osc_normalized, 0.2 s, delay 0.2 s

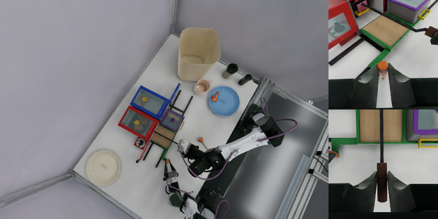R 284 82 84, 74 5 -67, 9 -100 3, 18. L 317 200 63, 72 -68 -15, -68 -73 0, 16. Camera 405 95 986, 10 -15 -98, -84 -54 0

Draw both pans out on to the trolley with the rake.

[-0.003, -0.001, -0.001, 0.000, 0.000, 0.000, 1.00, 0.000, 0.000, 0.000, 0.000, 0.000, 0.000, 0.79]
